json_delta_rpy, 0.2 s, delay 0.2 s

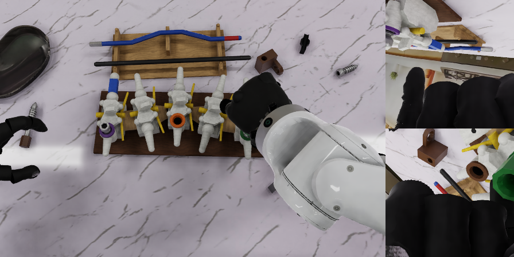R 381 -94 115, 1 -1 -100, -97 -24 -1, 24, tips -15 -125 207, -7 -154 200, -24 -125 103, -9 -127 94, 10 -120 89. L 340 282 110, 1 -79 -61, 98 -12 18, 54, tips -23 125 203, -12 187 196, -15 136 94, 0 136 82, 16 127 79. Camera 151 -2 700, 35 2 -93, 0 -100 -2

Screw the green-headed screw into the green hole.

{"right": {"position": {"x": -0.9, "y": -0.3, "z": -0.2}, "rotation": {"roll": -0.2, "pitch": -0.2, "yaw": -9.6}, "grip": 0.10}, "left": {"grip": 0.60}}
